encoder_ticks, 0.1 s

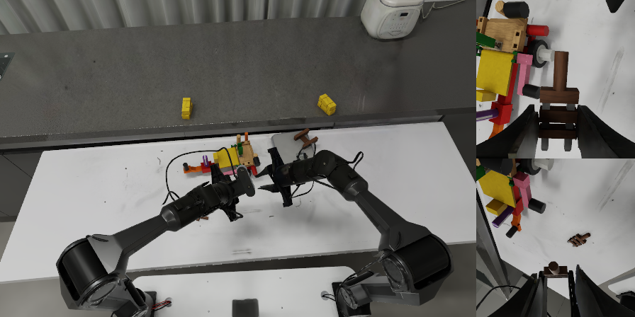R joints 20 82 -60 45 50 63, 286 -60 194, 22 68 -70, -84 -23 -48, 25. L joints -51 87 -63 22 41 11, 281 28 160, 51 -24 -83, -85 -30 -44, 28. Camera -98 10 933, 53 -1 -85, -5 -100 -2
2272,2984,1362,2561,2619,2767,25,1470,3037,1328,2293,2509,2171,28

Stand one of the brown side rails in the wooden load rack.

2272,2984,1362,2561,2617,2770,26,1463,3041,1332,2317,2474,2199,0
